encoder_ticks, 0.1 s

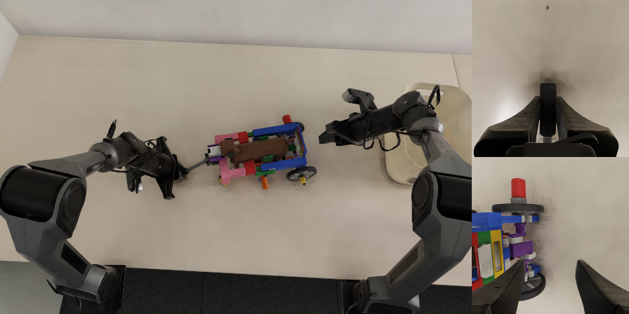R joints -8 112 -73 38 60 -37, 373 -226 91, 7 51 -86, 17 -85 -49, 52. L joints -13 105 -44 -47 33 -74, 281 161 23, 9 -40 -91, 97 25 -2, 16. Camera -3 0 878, 37 2 -93, 6 -100 0
1961,3325,1221,2481,2736,1626,52,1896,3246,1550,1509,2422,1211,16

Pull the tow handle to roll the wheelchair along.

1961,3325,1221,2481,2736,1626,51,1903,3235,1550,1522,2432,1202,13
